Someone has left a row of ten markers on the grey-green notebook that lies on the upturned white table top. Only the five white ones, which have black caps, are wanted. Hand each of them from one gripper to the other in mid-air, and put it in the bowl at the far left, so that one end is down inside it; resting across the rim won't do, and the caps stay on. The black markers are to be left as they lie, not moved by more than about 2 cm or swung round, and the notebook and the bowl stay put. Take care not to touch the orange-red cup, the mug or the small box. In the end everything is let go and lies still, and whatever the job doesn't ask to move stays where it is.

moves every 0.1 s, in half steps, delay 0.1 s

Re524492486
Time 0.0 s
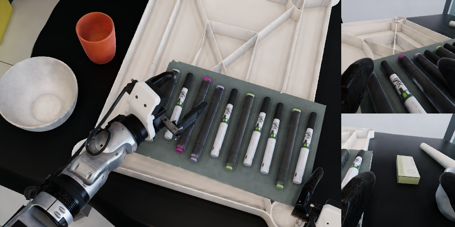C565 R572665294550506586586489451070e524648219 L510663337574510567567497426070e451647270

Re551482476
Re569470473
R492504503e569464488
R492506503502500506500e554466498
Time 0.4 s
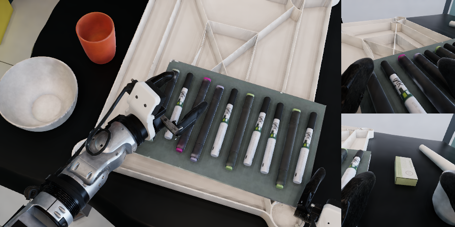C565 R572664295549505587587486452070e531646217 L510663337574510567567497426070e451647270

R496512498500502507500
R507506493
R524494489502508499500
R525492488501508497500
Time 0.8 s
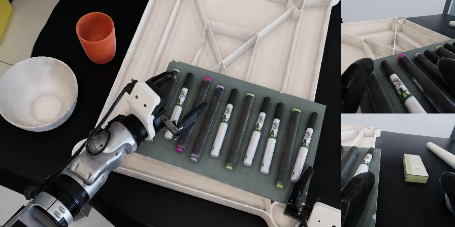C565 R570666295548507587587489453070e536643217 L510663337574510567567497426070e451647270

R517494493
R508496497
R504496499
hold
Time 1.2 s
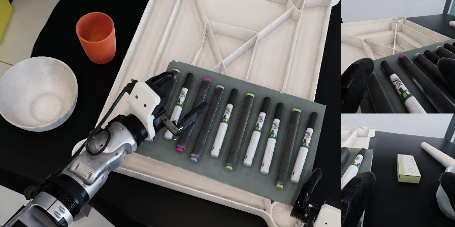C565 R571665294550507587587488451070e537642216 L510663337574510567567497426070e451647270

hold
hold
hold
R500484500500500500460 L500480500500500500472
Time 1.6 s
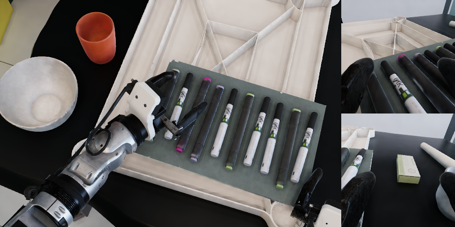C565 R572665294550506587586488451064e538642215 L510662337574510567567497426065e451647269

R500468500500500500460 L500460500500500500472
R497452502498500501465 L494440494490504492483
R492446503496498505484 L488434489478508486500
R480456506481496515494 L474444476464512476500
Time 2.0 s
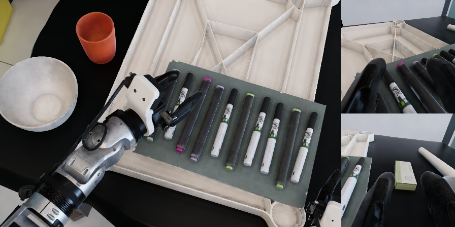C565 R572658294550507587587487452023e541639213 L509655336575511565566492425043e448647268

R470468508470496523500 L466454467457514471500
R456492513461494528500 L459466460453514469500
R448508516460492529500 L458468458453516466500
R448520513458492531500 L456472455453516466500
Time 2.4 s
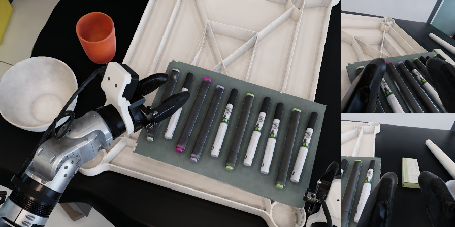C565 R565654297543533584590491457022e546633214 L502649329583514554554458427043e442647265

R451522509457492529500 L454472456453516466500
R454526507457494529500 L454470456453516466500
R454534507457494529500 L454470456453516466500
R460540505460494529500 L457470457454516468500
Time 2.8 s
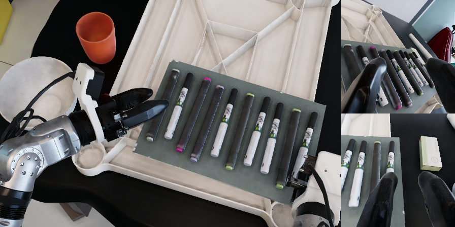C565 R557657299533556576593496463022e548630220 L495646322589513544540433438043e438646263

R471544503460494527500 L458472458457516468500
R484532498473498518500 L471480474472510480500
R492518496487500509500 L482490488486504490500
R499506496 L491498497
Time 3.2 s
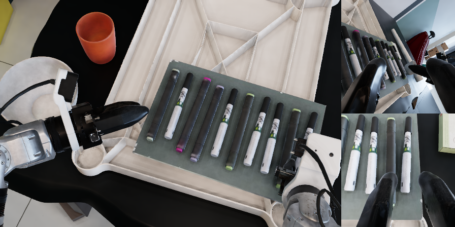C565 R554662299525571565594499465022e548629227 L491643317593508536527419448043e435646262

L493500500
L493500500
L493498500
L496500501
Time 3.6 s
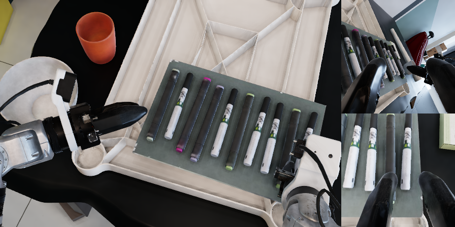C565 R554662299525572565594499465022e548629227 L490643317593508536527418449043e435646262

hold
hold
hold
hold
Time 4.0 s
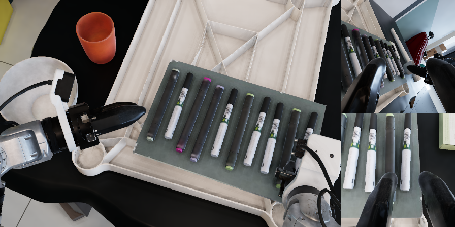C565 R554662299525572565593500464022e548629227 L490643317593508536527418449043e435646262

R501514509500502500500
R507526517500506500500
R509534513499508498500
R510532508501508497500
R507528503
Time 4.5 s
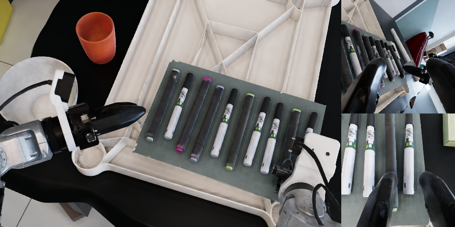C565 R554668301526572564592501461022e546631229 L490643317593508536527418449043e435646262

R504526499
R504524499
R499524498
R501512502
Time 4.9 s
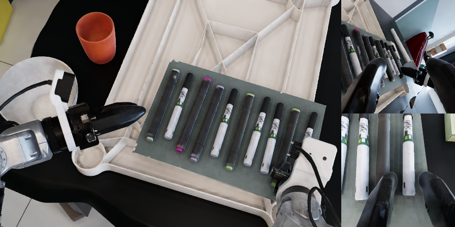C565 R555672301527572564592501460022e545632229 L490643317593508536527418449043e435646262

R502506499
hold
hold
R502502499498498497478
